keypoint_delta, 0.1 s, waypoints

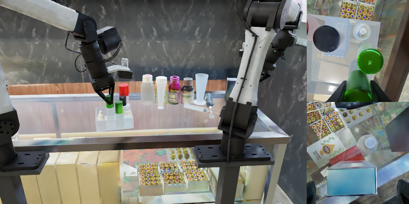R 370 274 869, -39 90 17, 40 1 91, 81. L -145 303 746, 25 96 8, 32 0 -95, 24. Camera 409, 0 39 92, 100 0 0

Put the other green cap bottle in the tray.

R500500499498500497500499506 L502512493499499506503499494
